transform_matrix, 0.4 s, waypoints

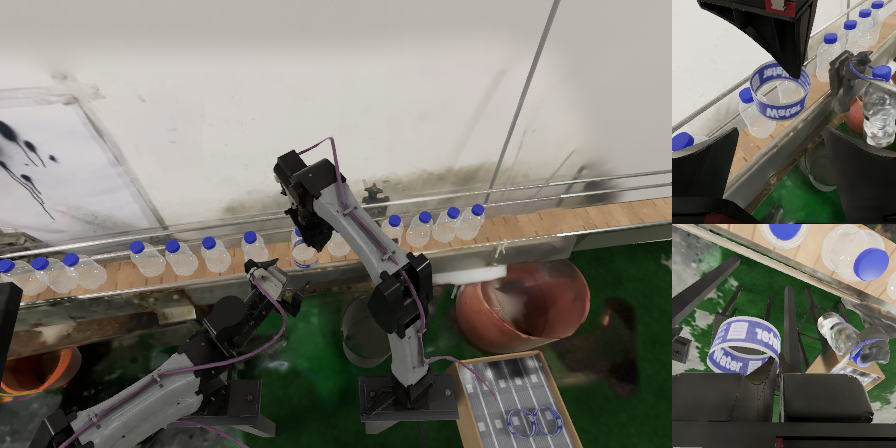R 294 -18 200, 16 9 -98, 48 -88 0, 2. L 234 42 186, 82 -57 -5, -58 -80 -15, 87. Camera -125 -43 954, 54 -2 -84, -3 -100 1
right matrix: 0.861 0.482 0.159 0.294 0.474 -0.876 0.088 -0.018 0.182 0.000 -0.983 0.200; gripper: 0.002
left matrix: -0.047 -0.575 0.817 0.234 -0.154 -0.804 -0.575 0.042 0.987 -0.153 -0.051 0.186; gripper: 0.087

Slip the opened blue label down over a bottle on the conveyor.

right matrix: 0.856 0.498 0.136 0.293 0.493 -0.867 0.074 -0.009 0.155 0.003 -0.988 0.189; gripper: 0.000
left matrix: -0.046 -0.576 0.816 0.234 -0.153 -0.803 -0.576 0.042 0.987 -0.152 -0.051 0.186
